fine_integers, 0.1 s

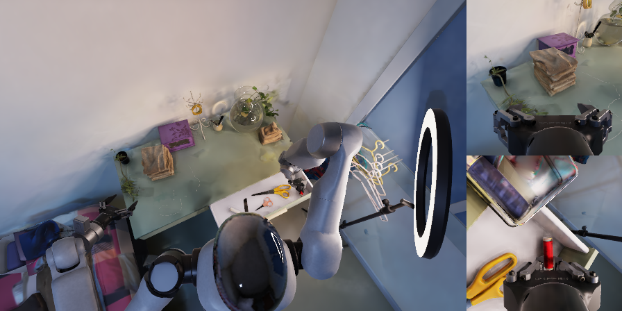R 313 -352 35, -21 -37 -91, -47 -78 42, 17. L 302 469 232, 77 -30 -56, -36 -93 1, 102. Camera -16 23 1170, 45 -3 -89, -9 -100 -1
31341,-35184,3522,26156,-7238,-1531,1674,30242,46881,23249,25850,-4665,13683,10180

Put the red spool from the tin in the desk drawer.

31362,-35190,3017,26183,-7209,-1528,0,30242,46881,23249,25850,-4665,13683,10180
